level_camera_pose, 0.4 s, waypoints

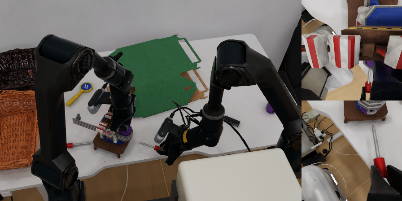R 40 928 565, -58 79 23, 38 1 93, 16. L -82 870 614, 0 100 -3, 37 2 93, 17. Camera 989, 0 77 64, 100 0 0
R510732391442579523538501593016 L479717404500600497537502593017

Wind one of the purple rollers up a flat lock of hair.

R508731392442578523537500593000 L479717404500600497537502593000
